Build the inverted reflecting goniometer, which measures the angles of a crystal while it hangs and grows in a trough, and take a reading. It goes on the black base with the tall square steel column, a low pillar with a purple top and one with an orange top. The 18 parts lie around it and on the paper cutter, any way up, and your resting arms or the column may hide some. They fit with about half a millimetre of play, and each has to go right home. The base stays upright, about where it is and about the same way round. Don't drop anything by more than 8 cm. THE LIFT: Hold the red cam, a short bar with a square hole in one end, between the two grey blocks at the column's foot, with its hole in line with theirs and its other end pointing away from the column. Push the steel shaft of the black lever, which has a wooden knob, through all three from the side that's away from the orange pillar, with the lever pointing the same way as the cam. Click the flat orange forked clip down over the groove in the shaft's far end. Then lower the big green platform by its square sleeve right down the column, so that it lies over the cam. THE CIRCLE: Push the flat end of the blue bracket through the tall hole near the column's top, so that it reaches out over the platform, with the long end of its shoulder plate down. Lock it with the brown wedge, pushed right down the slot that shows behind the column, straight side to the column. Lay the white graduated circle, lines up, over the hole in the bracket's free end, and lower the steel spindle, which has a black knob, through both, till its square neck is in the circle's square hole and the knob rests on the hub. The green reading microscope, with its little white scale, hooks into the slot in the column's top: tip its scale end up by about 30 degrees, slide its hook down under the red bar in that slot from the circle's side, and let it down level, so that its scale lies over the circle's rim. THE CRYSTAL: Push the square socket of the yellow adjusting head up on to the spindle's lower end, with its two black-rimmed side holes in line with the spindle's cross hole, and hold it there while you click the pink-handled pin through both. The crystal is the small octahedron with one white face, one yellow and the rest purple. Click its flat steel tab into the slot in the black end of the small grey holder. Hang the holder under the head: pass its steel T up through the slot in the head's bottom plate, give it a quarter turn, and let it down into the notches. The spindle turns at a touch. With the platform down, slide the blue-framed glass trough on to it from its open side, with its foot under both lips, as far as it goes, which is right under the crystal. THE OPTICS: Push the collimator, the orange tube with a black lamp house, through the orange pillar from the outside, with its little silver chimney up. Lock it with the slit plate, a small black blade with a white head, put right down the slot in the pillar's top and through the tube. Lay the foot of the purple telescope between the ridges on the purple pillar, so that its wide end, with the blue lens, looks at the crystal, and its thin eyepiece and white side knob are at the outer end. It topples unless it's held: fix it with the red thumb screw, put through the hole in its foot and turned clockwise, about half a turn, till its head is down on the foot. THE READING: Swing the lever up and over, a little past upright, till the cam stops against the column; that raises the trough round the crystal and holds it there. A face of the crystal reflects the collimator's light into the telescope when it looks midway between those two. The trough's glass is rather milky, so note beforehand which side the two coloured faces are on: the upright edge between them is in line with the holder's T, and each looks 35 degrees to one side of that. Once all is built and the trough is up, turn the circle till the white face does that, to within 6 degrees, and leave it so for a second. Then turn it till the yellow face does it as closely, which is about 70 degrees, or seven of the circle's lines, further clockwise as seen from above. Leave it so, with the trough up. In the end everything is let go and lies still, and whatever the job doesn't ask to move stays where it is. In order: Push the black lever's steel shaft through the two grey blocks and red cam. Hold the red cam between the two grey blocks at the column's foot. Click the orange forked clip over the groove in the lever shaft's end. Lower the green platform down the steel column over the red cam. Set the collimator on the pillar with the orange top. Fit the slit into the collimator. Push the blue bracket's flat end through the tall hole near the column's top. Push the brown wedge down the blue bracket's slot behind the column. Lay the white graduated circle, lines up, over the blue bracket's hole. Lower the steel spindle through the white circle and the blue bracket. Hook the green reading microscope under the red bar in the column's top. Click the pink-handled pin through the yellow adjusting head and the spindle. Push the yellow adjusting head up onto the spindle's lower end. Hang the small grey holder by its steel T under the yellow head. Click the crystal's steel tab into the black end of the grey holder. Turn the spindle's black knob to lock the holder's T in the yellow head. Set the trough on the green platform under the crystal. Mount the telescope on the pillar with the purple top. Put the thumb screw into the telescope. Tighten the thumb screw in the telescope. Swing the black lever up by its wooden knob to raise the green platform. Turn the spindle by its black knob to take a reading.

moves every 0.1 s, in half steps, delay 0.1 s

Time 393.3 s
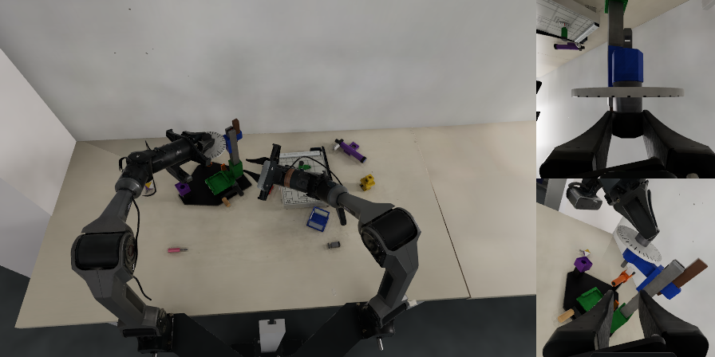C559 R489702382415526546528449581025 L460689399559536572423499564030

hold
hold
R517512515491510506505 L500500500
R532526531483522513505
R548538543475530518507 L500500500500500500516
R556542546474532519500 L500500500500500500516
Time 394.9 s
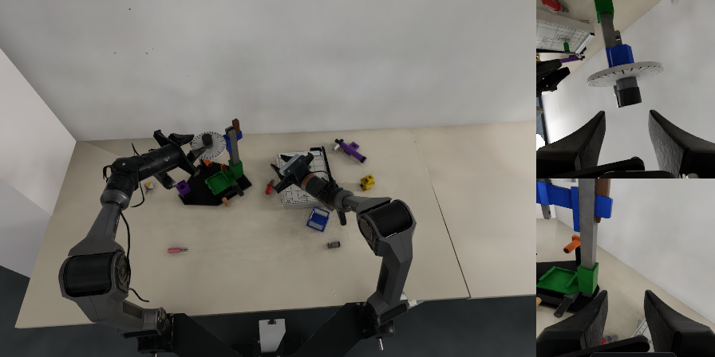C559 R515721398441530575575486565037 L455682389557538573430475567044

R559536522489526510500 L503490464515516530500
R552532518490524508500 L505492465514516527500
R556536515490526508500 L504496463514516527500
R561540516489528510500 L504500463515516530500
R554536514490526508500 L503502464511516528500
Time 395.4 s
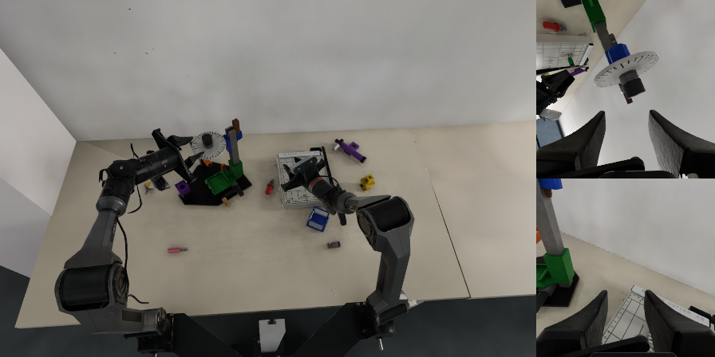C559 R526729401453534581586495551037 L454681384555541573442457569044

R560540513491526506500 L503506464510516530500
R564542511491528506500 L503510460511516532500
R559542510491526506500 L505512461510516530500
R538524507495516504500 L505518456510518534500
R517508503499508502500 L505522454512520538500
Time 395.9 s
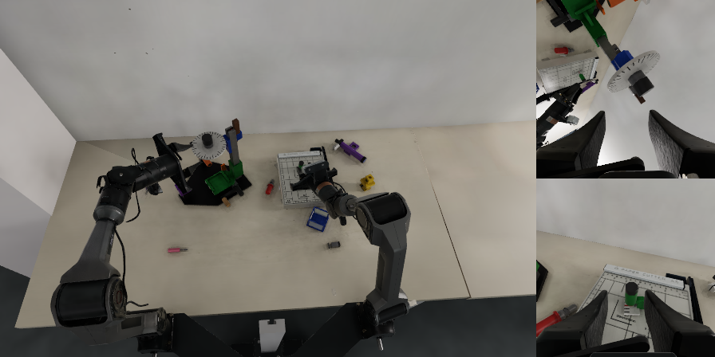C559 R537738403467540586594503535037 L454682377553546571458442570044

R504498500 L502526450513524543500
R503496499 L500526451514524546500
R500496500 L497526451514524546500
R498496499 L494526452515522544500
R498496499 L496516467509516531500
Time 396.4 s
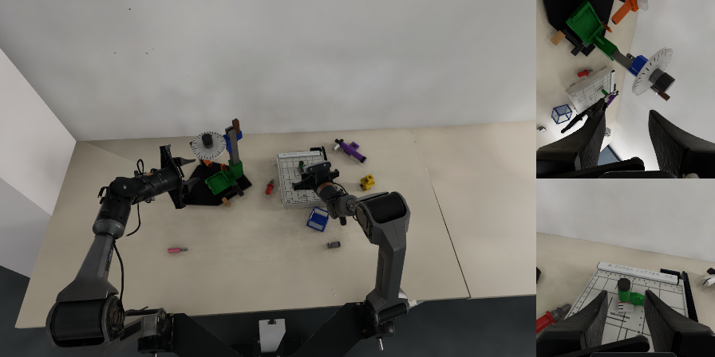C559 R538738403468540586594503533037 L454687369550554568484429568044

R498496499 L495516469508516529500
R498496499 L494514471508514529500
R498496499 L495516469508516529500
R498496499 L496510479506512520500
L497508482506510518500
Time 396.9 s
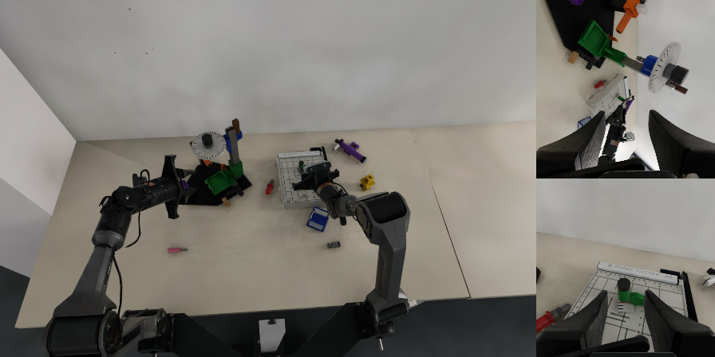C559 R538738403468540586594503533037 L453690363547559566506424564044

L497508482506510518500
L495510481507510519500
L495510481506510520500
L495510481506510520500
L498506485505508515500
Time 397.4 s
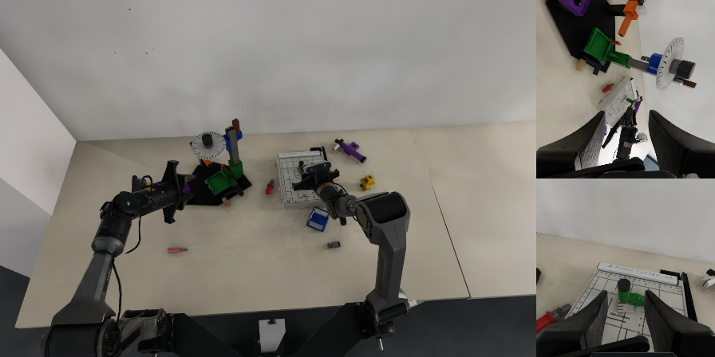C559 R538738403468539586594503534037 L452692360544561565517423561044

L497504489503506511500
L499502495501504505500
L500500496501504505500
L500500496
L500500496
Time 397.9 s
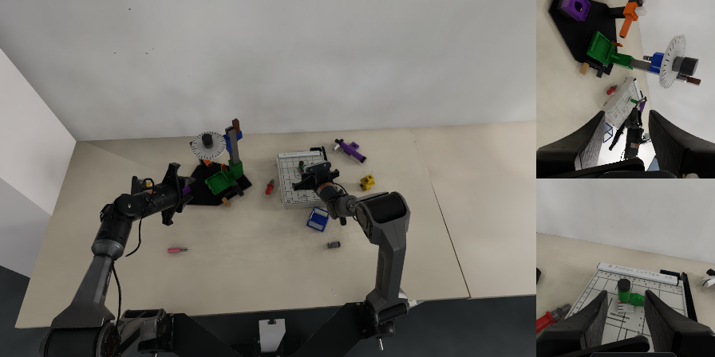C559 R538738403468539586594503534037 L452692359543562565521423560044

L500500496
L500500496
L500500496
L500500496
L502500497
L502500497
hold
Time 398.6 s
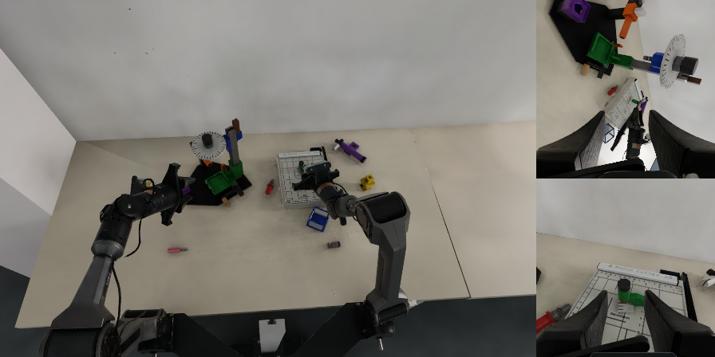C559 R538738403468539586594503534037 L452692359543562565522423559044

R494510513
R488518523500498500500
R486522531
R487520529499496502500
R486516527
R486514522
R489514522
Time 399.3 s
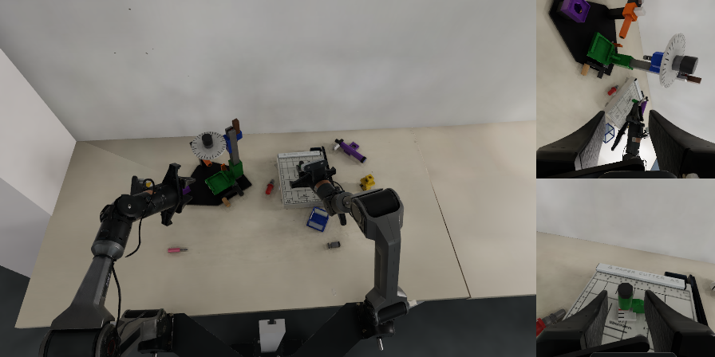C559 R535741408467539586594503535037 L452692358543562565523423559044

R490514520
R491514518
R491514518
R492514514
R494512510
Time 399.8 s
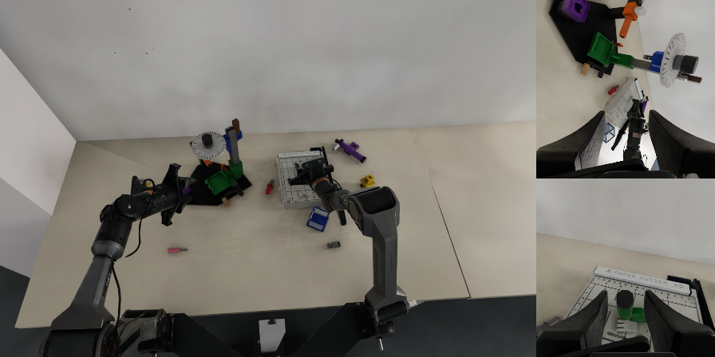C559 R534742411467538586594503535037 L452692358543563565523423559044

R495510504
R495508504
R495506504
R495506504
R496508502
R496506502
R495506504
R495506504
R496506502
R496506502
R495506504
R496506502
R495508504
R492510505
R492510505
R492510505
R495508504
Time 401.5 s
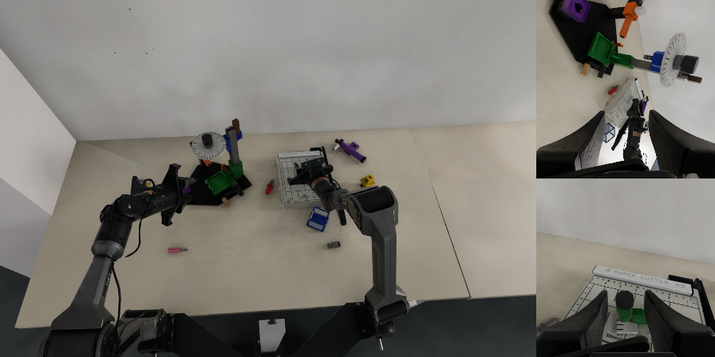C559 R534743411467539586594503535037 L452692358543563565523423559044

R497506505
R497506505
R498504503
R498502503
R498500503
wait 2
R496502502
R496502502
R496500502
hold
R496500502
hold
R496500502
hold
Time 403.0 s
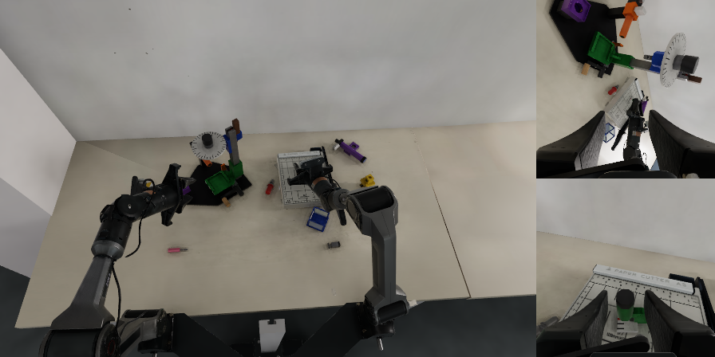C559 R534744411467540586594503535037 L452692358543563565523423559044

hold
R499500502500500500463
R500502500500500500463
R500502500500500500478
R500502500500500500485
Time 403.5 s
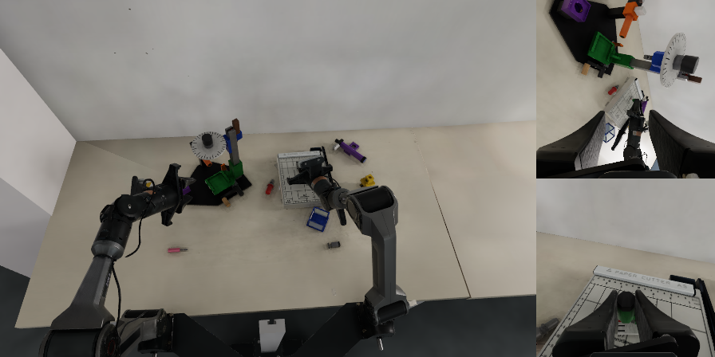C559 R534744412467539586594503535016 L452692358543563565523423559044

R500502500500500500485
R500502500500500500485
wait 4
R501480498
R501460498
R490432505499502502490
R476408513500504504490
R451388519497506510490
R429382517493506515490
